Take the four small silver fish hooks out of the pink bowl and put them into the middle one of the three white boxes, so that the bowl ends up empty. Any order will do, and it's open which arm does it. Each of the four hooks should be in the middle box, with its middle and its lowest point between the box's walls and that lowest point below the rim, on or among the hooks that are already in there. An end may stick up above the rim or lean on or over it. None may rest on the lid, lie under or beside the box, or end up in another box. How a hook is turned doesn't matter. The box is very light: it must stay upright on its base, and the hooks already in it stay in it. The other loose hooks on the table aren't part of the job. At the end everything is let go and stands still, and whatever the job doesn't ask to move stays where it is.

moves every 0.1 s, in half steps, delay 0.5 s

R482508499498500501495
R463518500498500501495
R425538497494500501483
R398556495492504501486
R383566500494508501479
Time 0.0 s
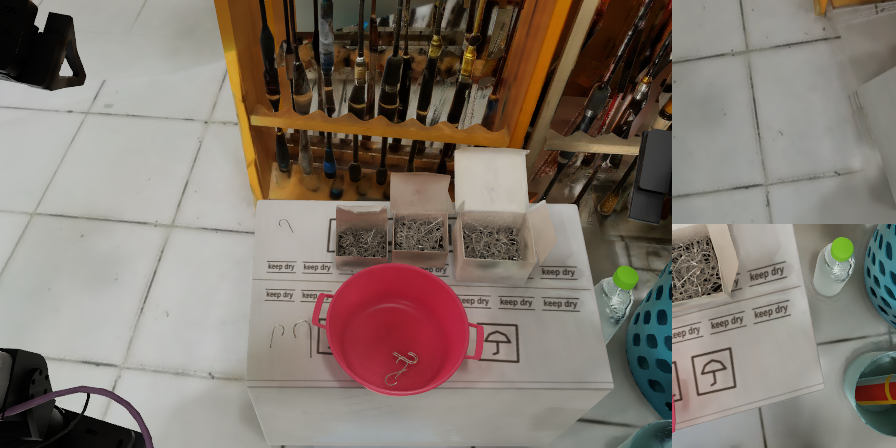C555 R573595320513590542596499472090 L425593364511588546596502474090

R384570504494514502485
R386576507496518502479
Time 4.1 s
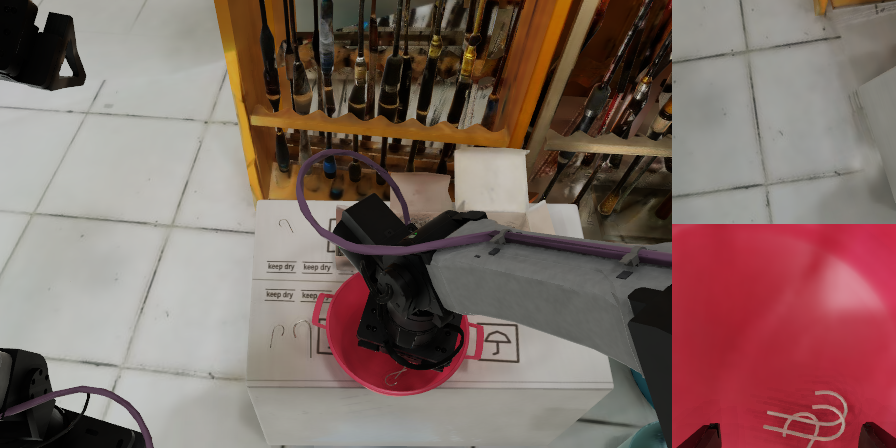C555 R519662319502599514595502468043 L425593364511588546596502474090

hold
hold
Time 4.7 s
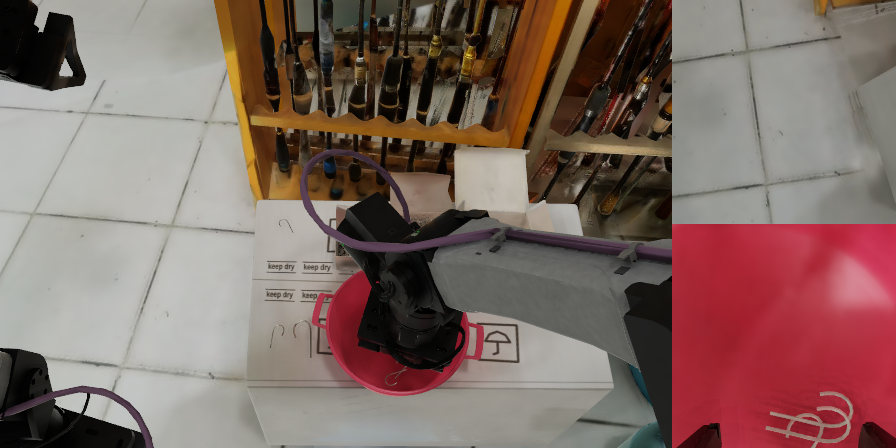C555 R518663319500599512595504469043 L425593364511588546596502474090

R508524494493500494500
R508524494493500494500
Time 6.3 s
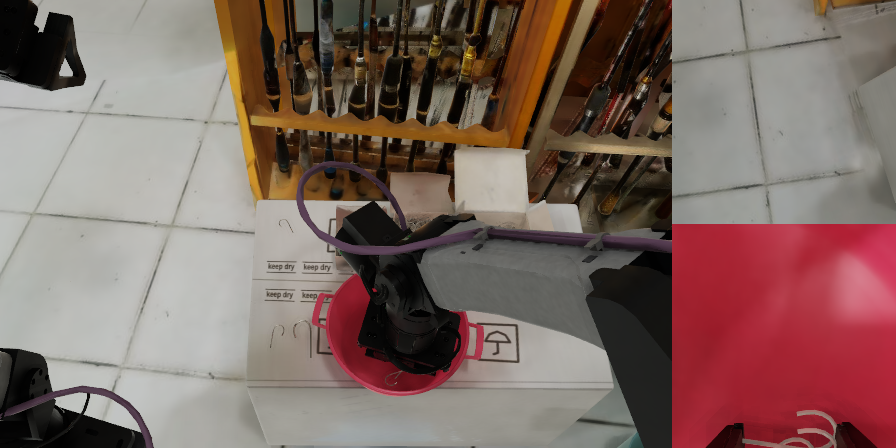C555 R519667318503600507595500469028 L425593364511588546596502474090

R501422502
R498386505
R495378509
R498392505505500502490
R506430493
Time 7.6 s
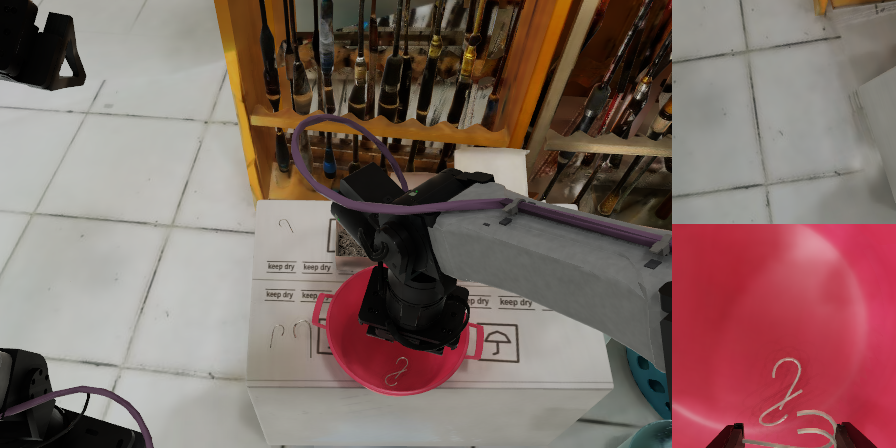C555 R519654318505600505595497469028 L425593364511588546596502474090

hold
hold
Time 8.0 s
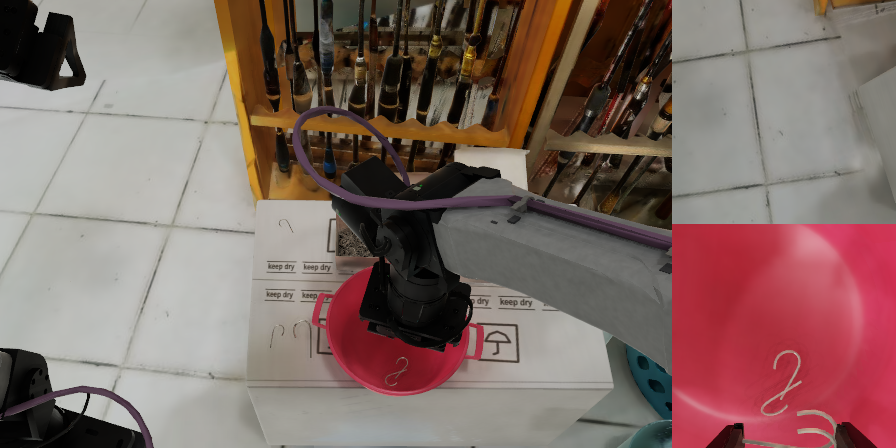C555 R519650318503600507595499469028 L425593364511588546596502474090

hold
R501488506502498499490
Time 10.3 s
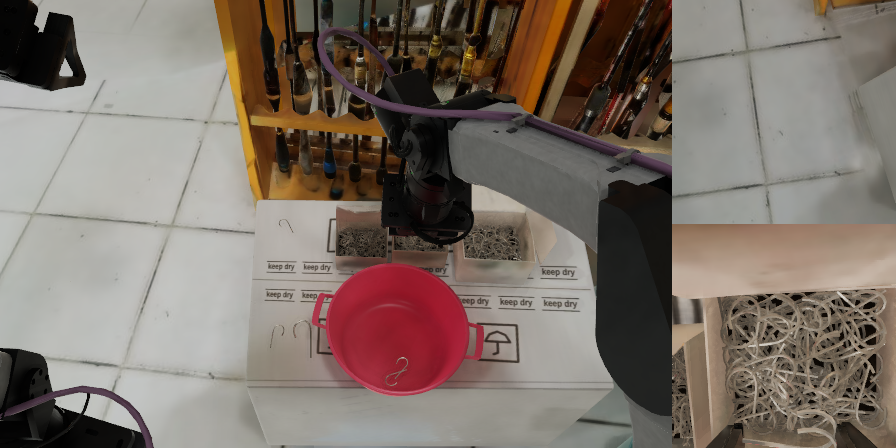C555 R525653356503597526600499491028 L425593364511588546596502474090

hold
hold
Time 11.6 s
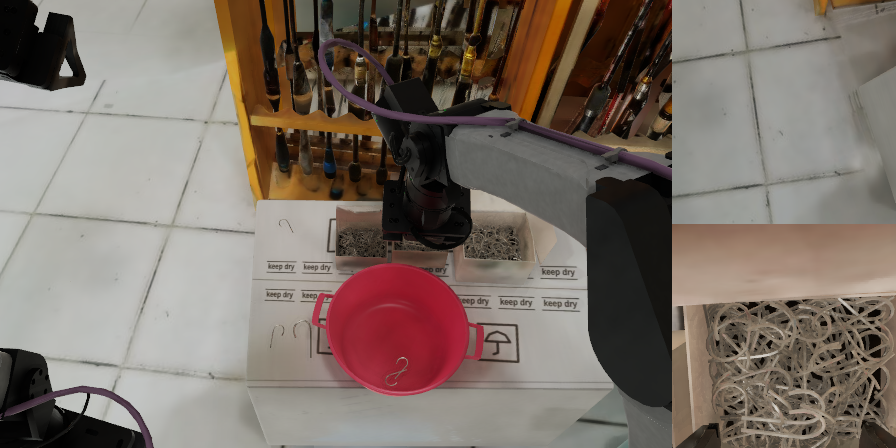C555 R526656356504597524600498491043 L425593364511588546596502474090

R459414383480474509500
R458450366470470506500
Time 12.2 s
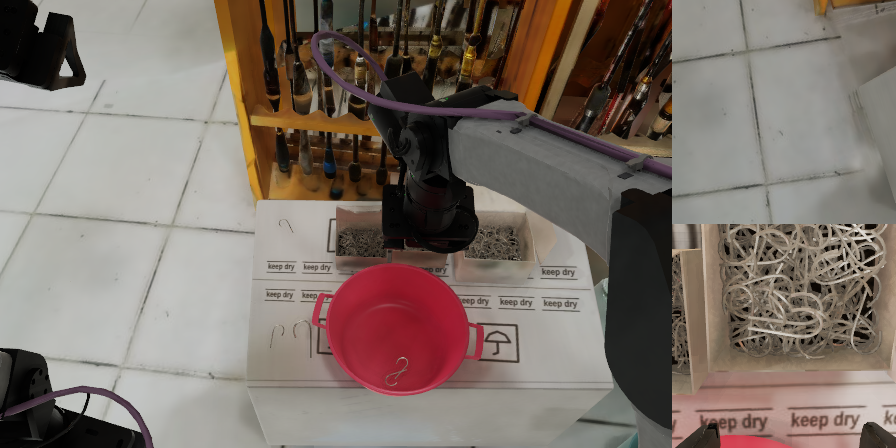C555 R523647345501599517600499498043 L425593364511588546596502474090

R476566419480480504500
R482560453491488504500
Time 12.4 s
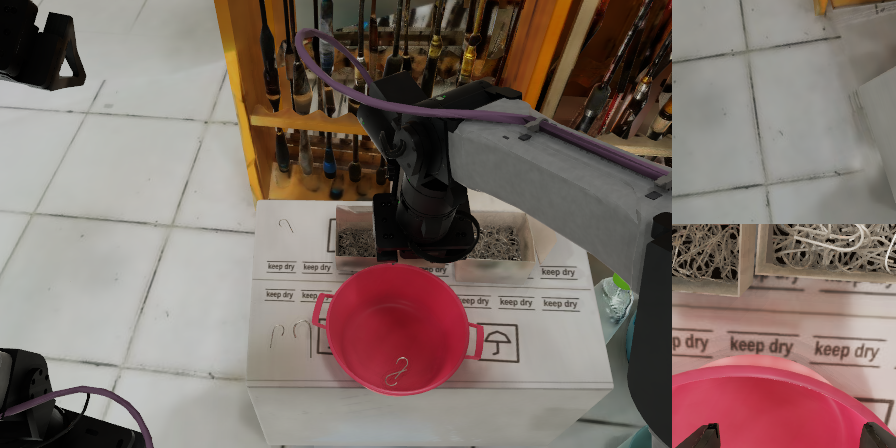C555 R519647332500600506600499508043 L425593364511588546596502474090

R483548481498494505500
R485532495
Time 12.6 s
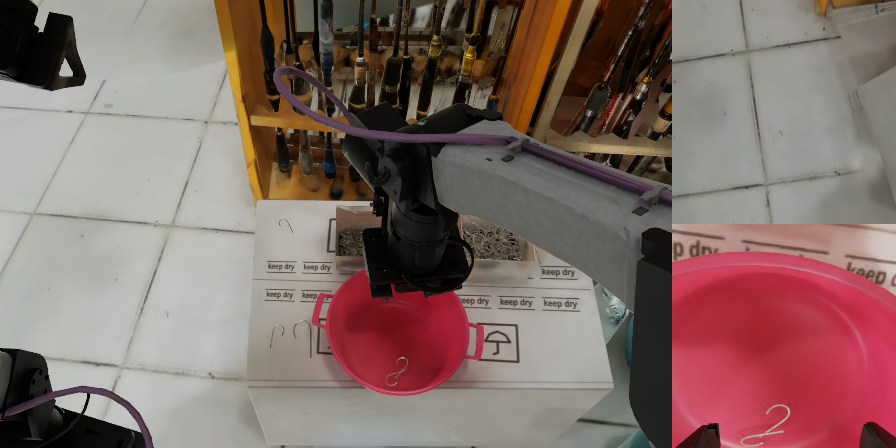C555 R518650324502600497599499514043 L425593364511588546596502474090

R490524496499498503500
R491514493
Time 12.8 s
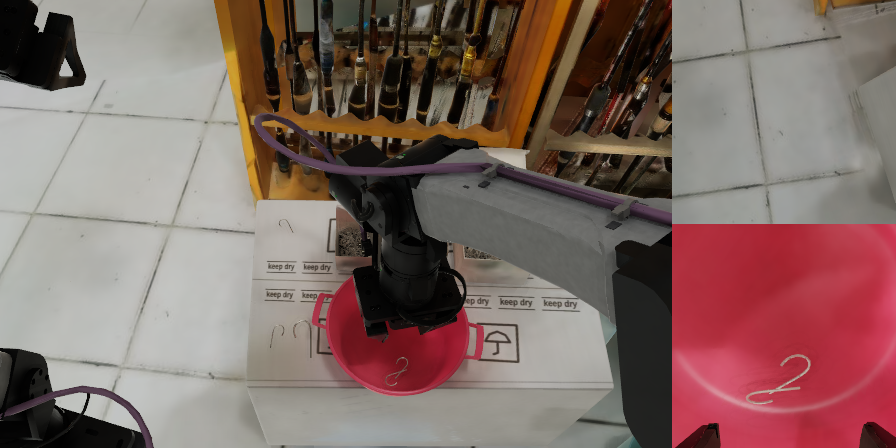C555 R517656316503599490598499520043 L425593364511588546596502474090

R492510492
R494504492
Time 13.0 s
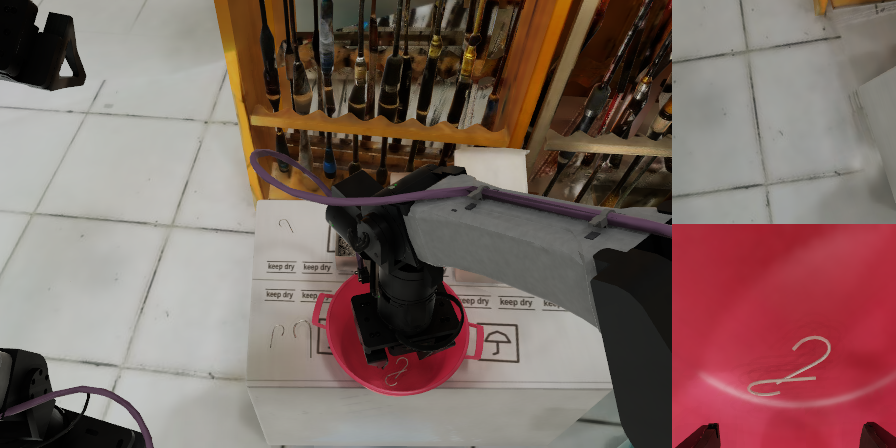C555 R517660313502599488598500522043 L425593364511588546596502474090

R494502492
R494502492
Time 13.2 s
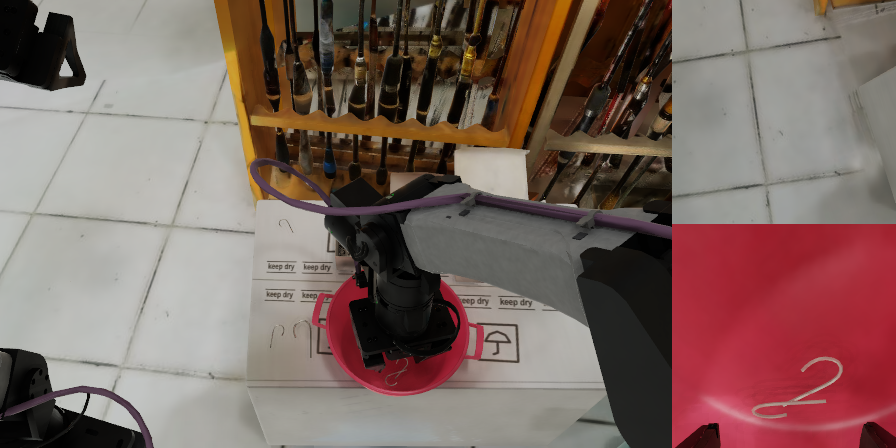C555 R516662314502599489598501522044 L425593364511588546596502474090

R494502492
R496502491
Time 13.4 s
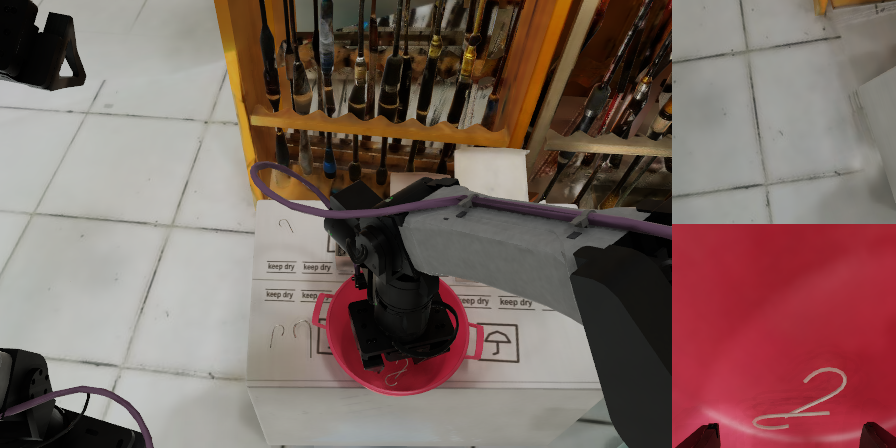C555 R516663314502599489598501522044 L425593364511588546596502474090

R497502493
R500502496
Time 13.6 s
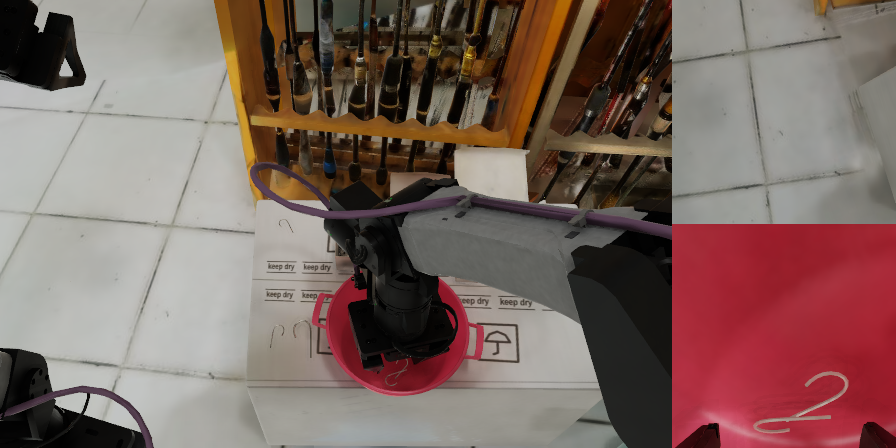C555 R516663314501599489598501522044 L425593364511588546596502474090

R503502497
hold
hold
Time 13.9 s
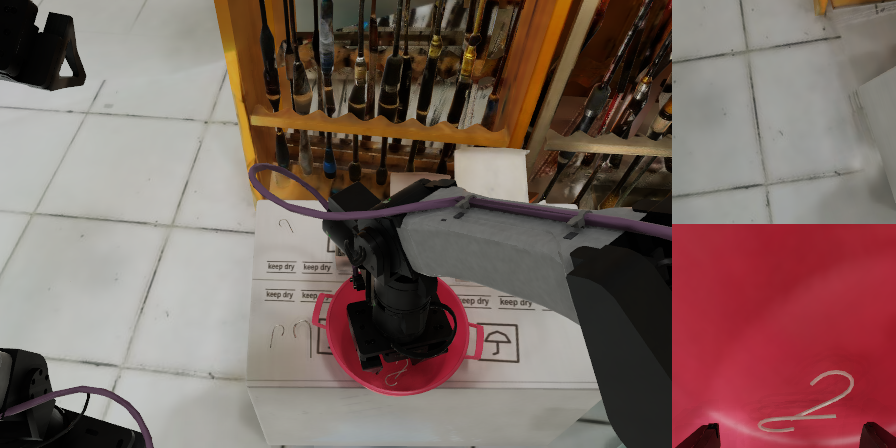C555 R515663314501599488597501522044 L425593364511588546596502474090

hold
hold
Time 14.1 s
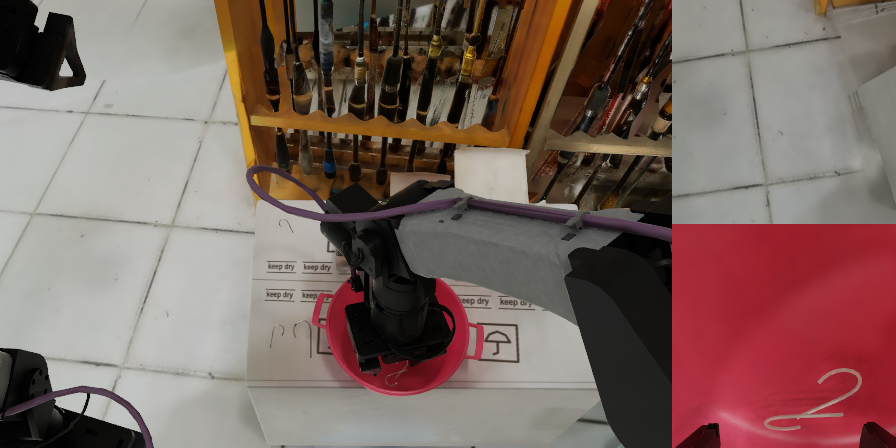C555 R515663313501599488597502523044 L425593364511588546596502474090

hold
R504500500
R509502501
R509504501
R506504499499500498500
R503508501497500499500
R503512501497500497500
R504516500496500495500
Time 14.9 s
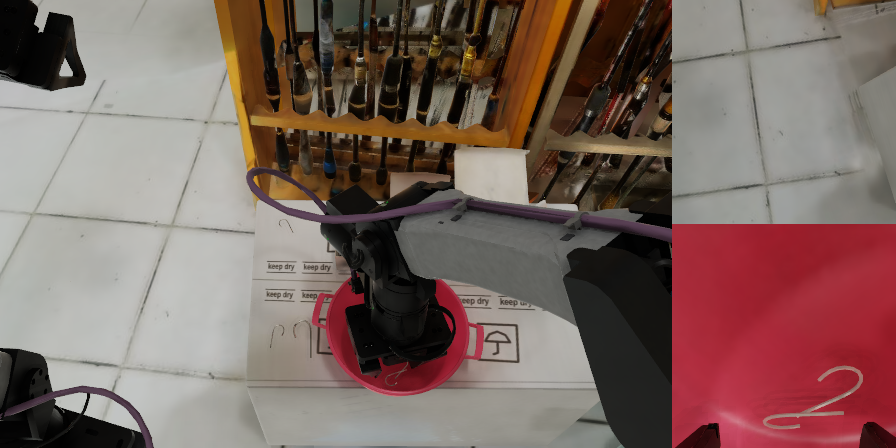C555 R516663312502599487597501523044 L425593364511588546596502474090

R504516500497500497500
R504512500497500497500
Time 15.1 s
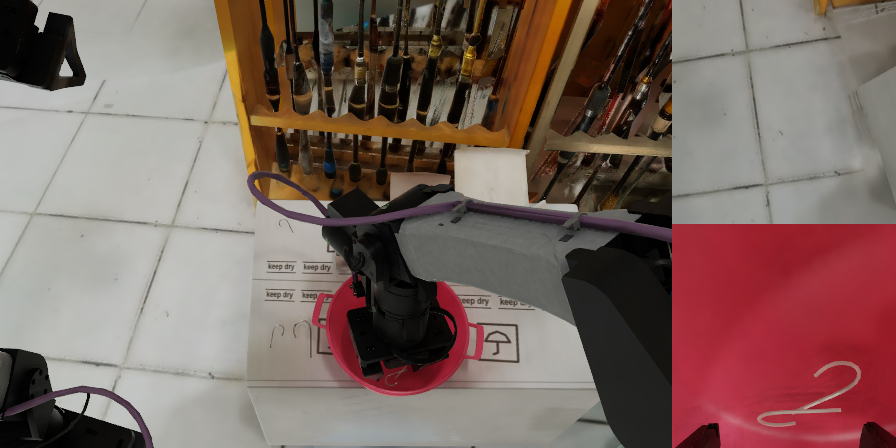C555 R516664312502599487597501523044 L425593364511588546596502474090

R503512503
R503510501497500497500
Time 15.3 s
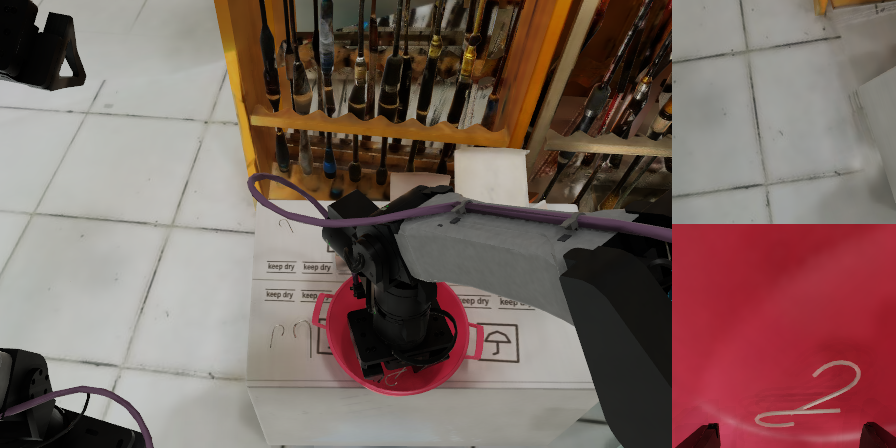C555 R516665311503599485597500523044 L425593364511588546596502474090

R503512501
R503512501
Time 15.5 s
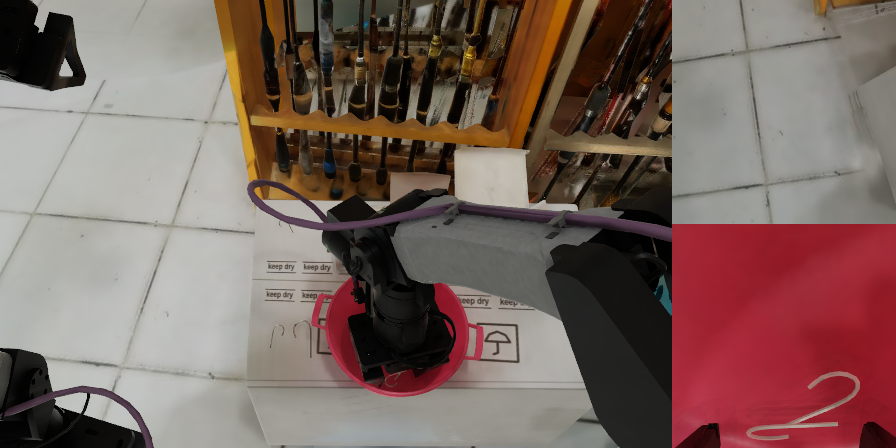C555 R517667311505599483597499523044 L425593364511588546596502474090

R503512503
R503512501497500497477
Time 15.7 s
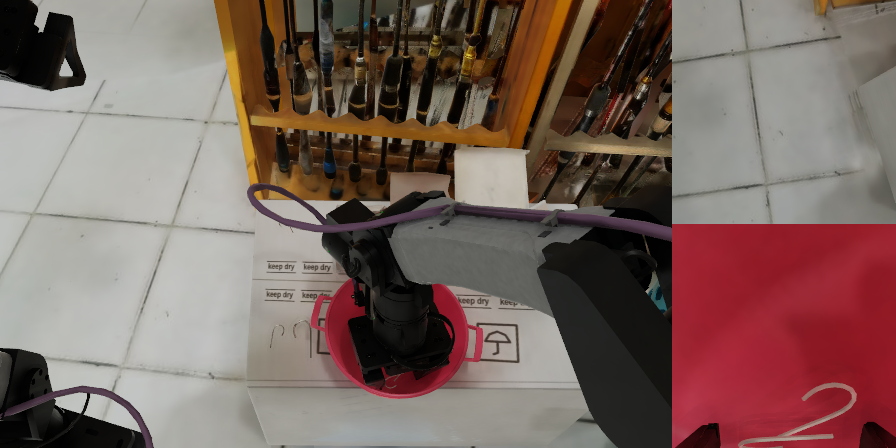C555 R517667311505598483597499523044 L425593364511588546596502474090

R504512500497500497477
R505514502498500496487
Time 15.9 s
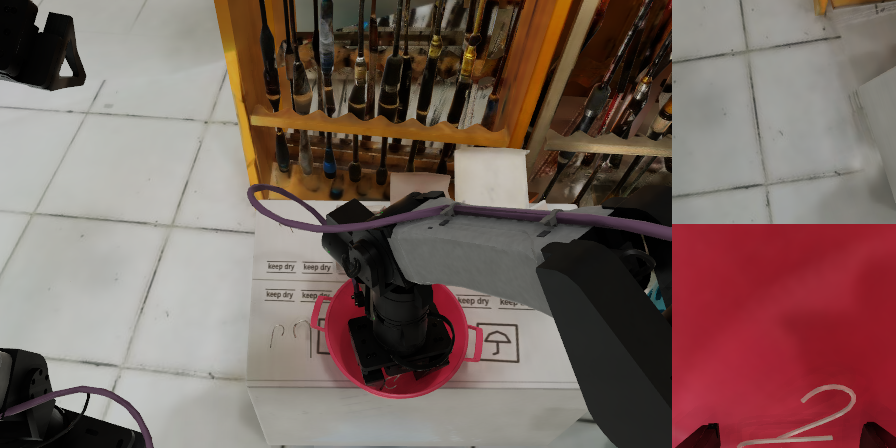C555 R517667311505598483597499523044 L425593364511588546596502474090

R505514502499500498494
R502504506502500499494
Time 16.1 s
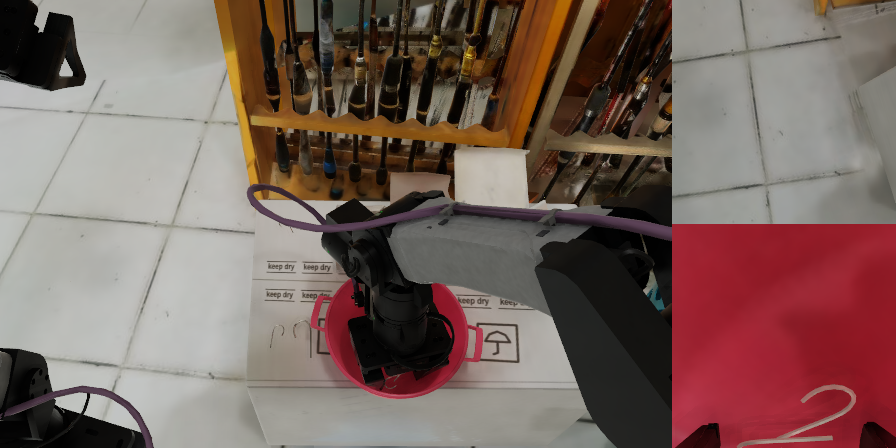C555 R517667311505598483597499523044 L425593364511588546596502474090

R499494509505500502494
R500476511505500502504
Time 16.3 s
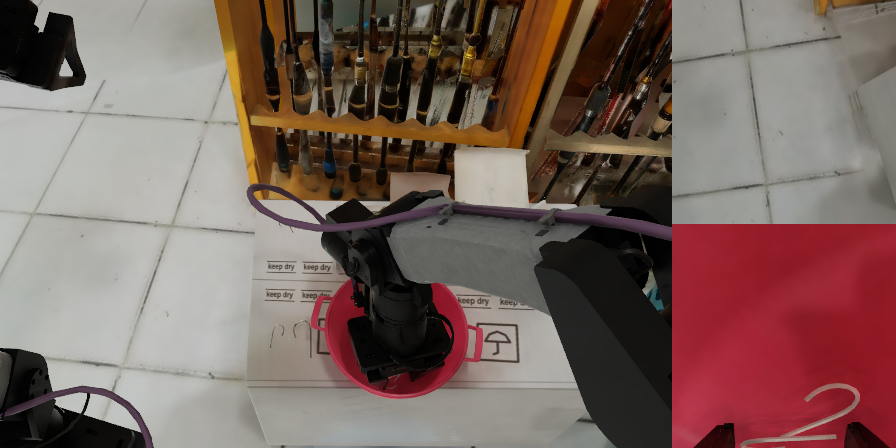C555 R517667310505598482597499523027 L425593364511588546596502474090

R498458512
R501420523503500501500
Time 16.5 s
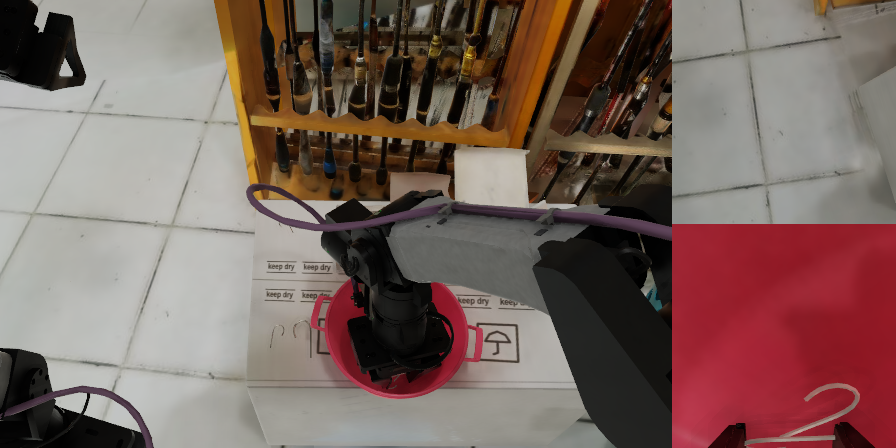C555 R517667310505598482597499523027 L425593364511588546596502474090

R503382538
R506384545505502502500
R514402533
R519436509
R515454500
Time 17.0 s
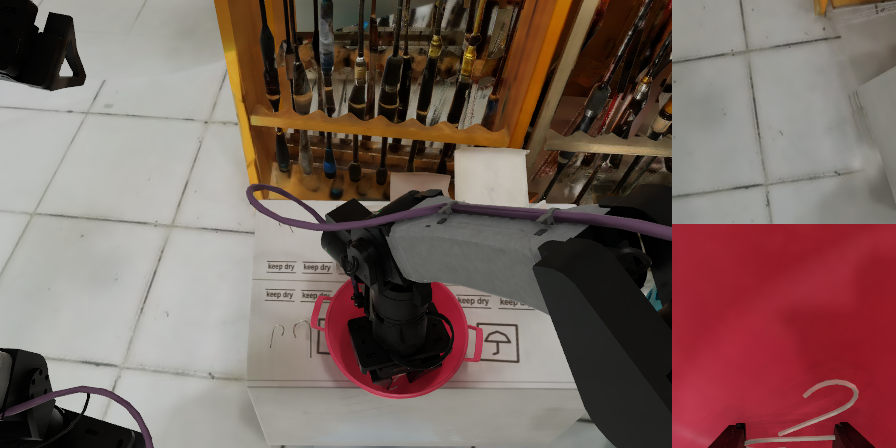C555 R517666310506598480597499524027 L425593364511588546596502474090

R509464501
R505468507507500501500
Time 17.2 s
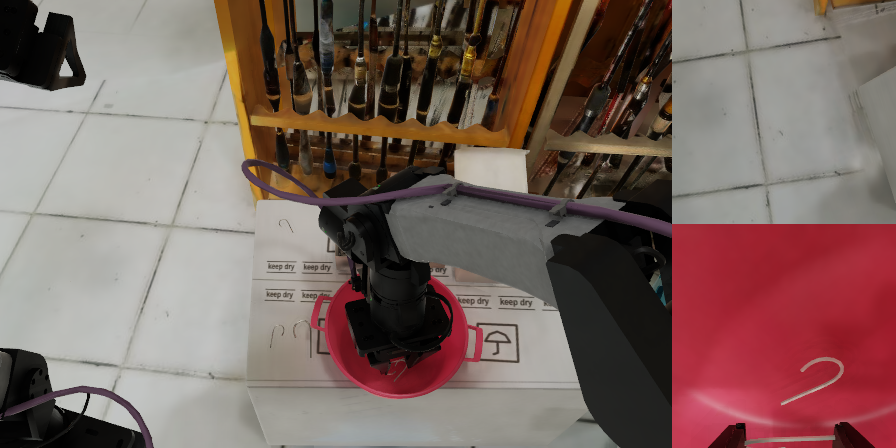C555 R516656316504598482597500523027 L425593364511588546596502474090

R502468510508500503500
R501468513508500503500
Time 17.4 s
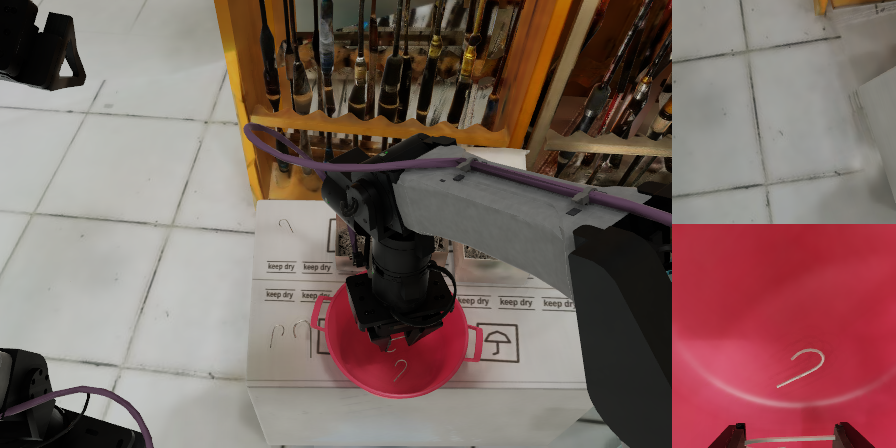C555 R517654317504598481597500522027 L425593364511588546596502474090

R501470513508500503500
R500476511507500501500
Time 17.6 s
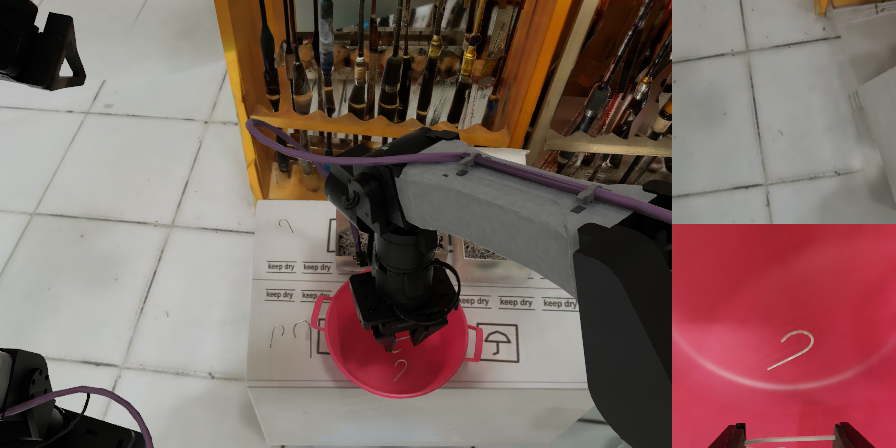C555 R517654316506598479597499523027 L425593364511588546596502474090

R502488506
hold
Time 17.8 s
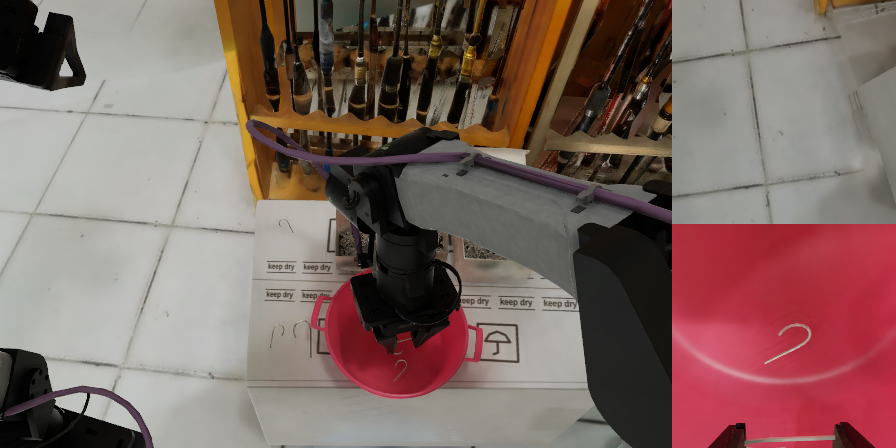C555 R518653316506598479597499523027 L425593364511588546596502474090

hold
hold
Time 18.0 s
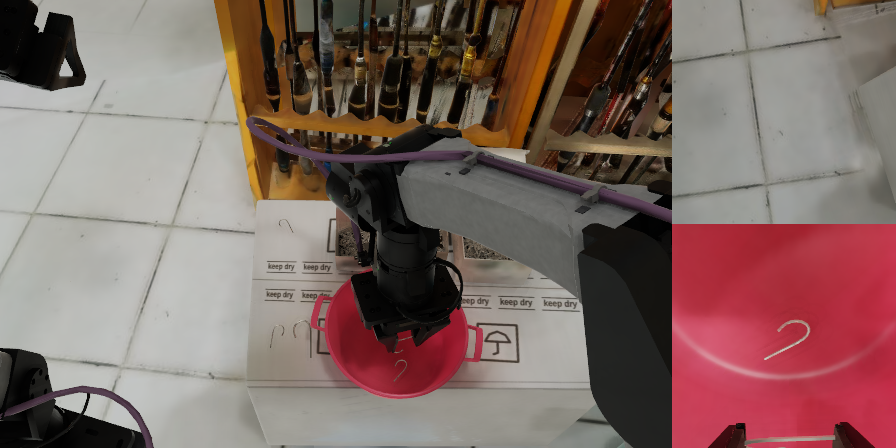C555 R517651316505598481597500523027 L425593364511588546596502474090

hold
hold
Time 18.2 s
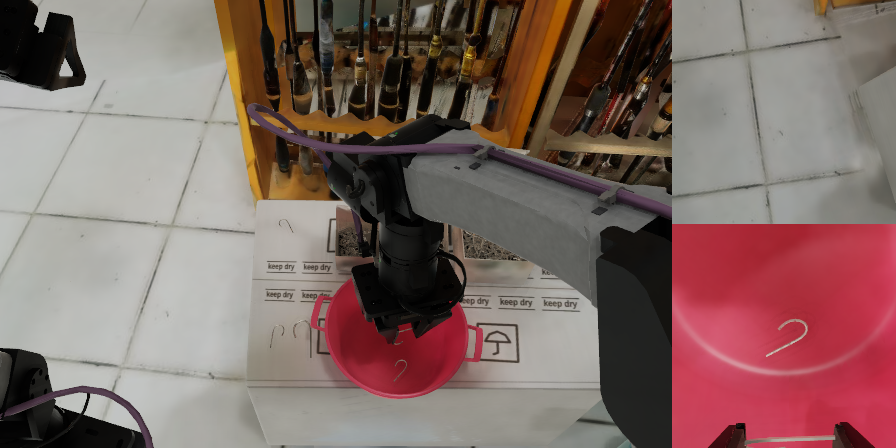C555 R518649317504598483597500523027 L425593364511588546596502474090

hold
hold
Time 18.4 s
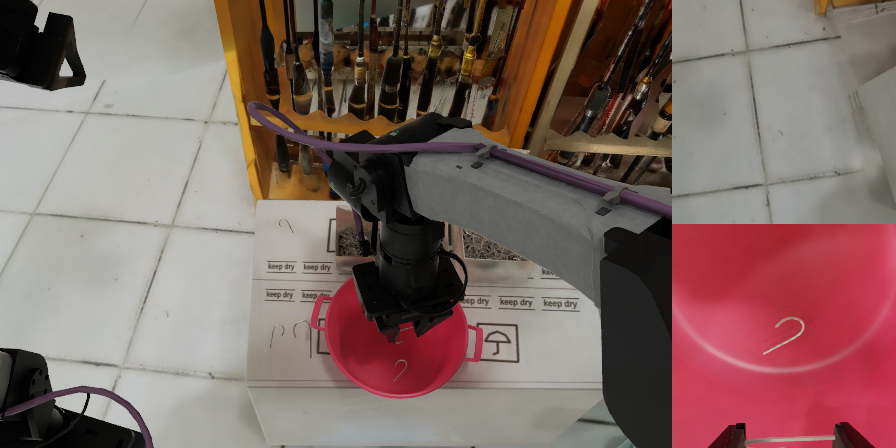C555 R518649317505598483597499523027 L425593364511588546596502474090

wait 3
R502488510505504502500
R502474521512508503500
R511464561526518504500
R516454600538526508500
R520462635549534508500
R522474649555538507500
R520496650556538504500
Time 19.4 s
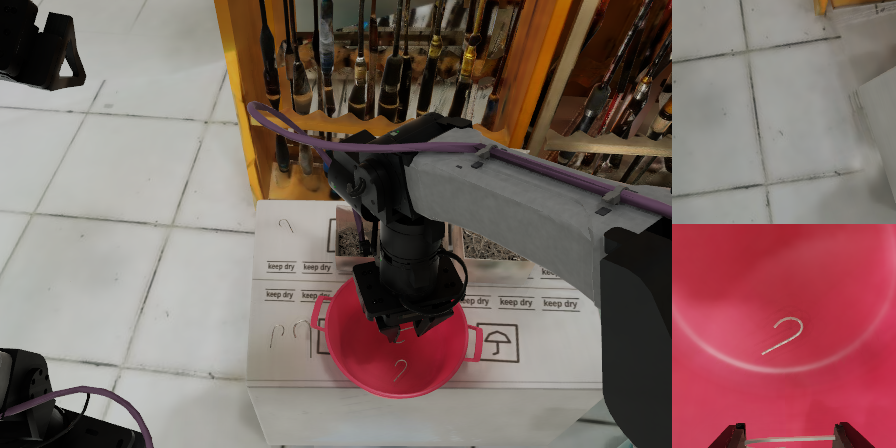C555 R518649318505598483597499523027 L425593364511588546596502474090

R518516651555538503500
R514544642541528500500
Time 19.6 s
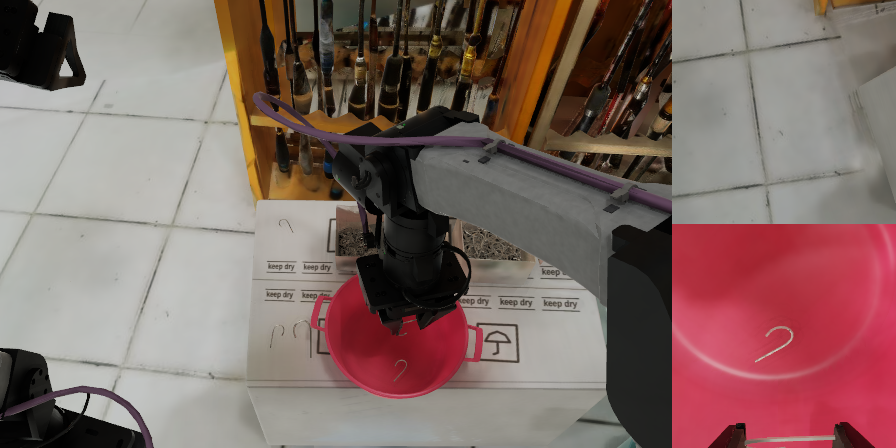C555 R519647323503599489598499518027 L425593364511588546596502474090

R510568637527518502500
R504568601516510502500
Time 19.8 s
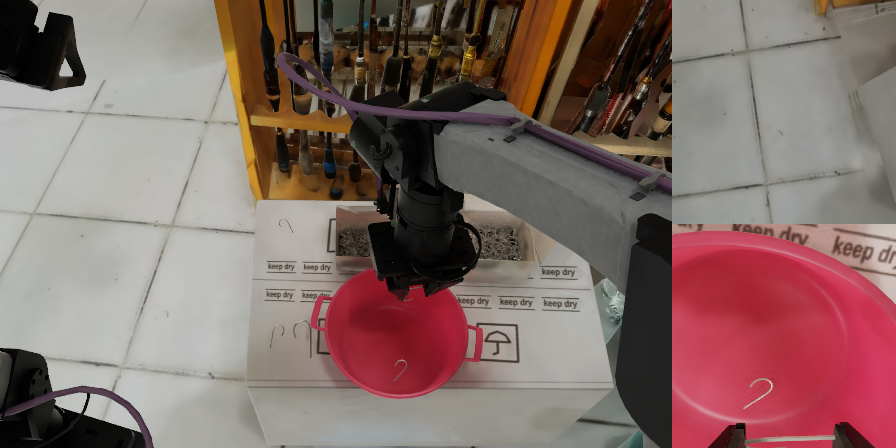C555 R522644334501600501600499509027 L425593364511588546596502474090

R501558565512506502500
R494530533510502502500
